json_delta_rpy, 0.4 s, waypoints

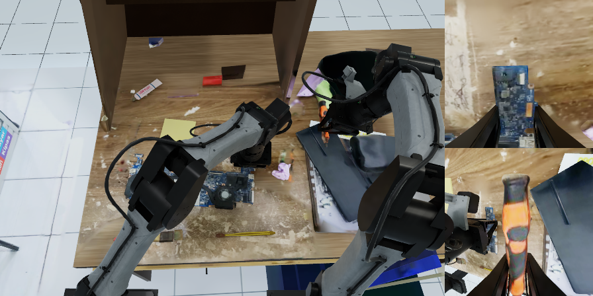R 380 -263 174, 17 40 -90, -2 -91 -41, 18. L 362 -92 14, 10 0 -99, -7 -100 -1, 36. Camera -15 -12 787, 48 -1 -88, 1 -100 1

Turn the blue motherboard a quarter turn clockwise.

{"right": {"position": {"x": 0.2, "y": 0.1, "z": 0.1}, "rotation": {"roll": -0.4, "pitch": -0.3, "yaw": -0.2}, "grip": 0.00}, "left": {"position": {"x": 3.9, "y": -4.4, "z": 40.2}, "rotation": {"roll": -0.2, "pitch": 0.1, "yaw": 0.0}, "grip": 0.00}}
